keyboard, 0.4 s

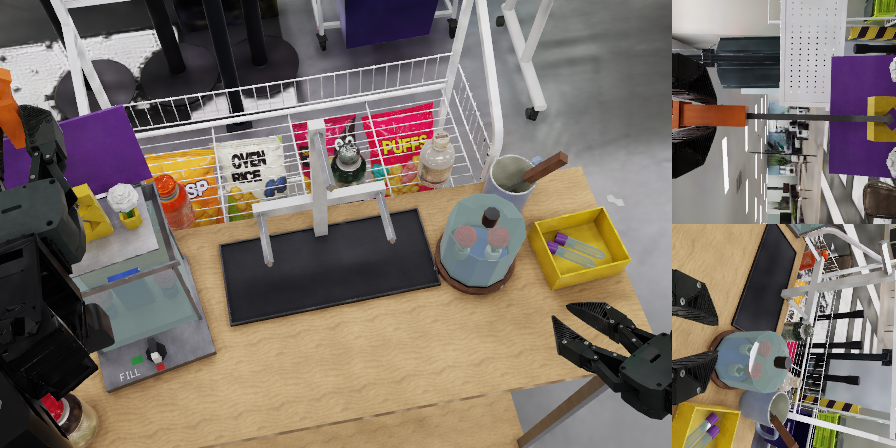R 302 829 315, -50 49 71, 82 0 58, 26. L -308 504 390, -36 9 93, -93 1 -36, 20. Camera 1088, 0 88 48, 100 0 0

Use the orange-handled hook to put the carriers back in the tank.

R> x1 L> f50 s1 x15
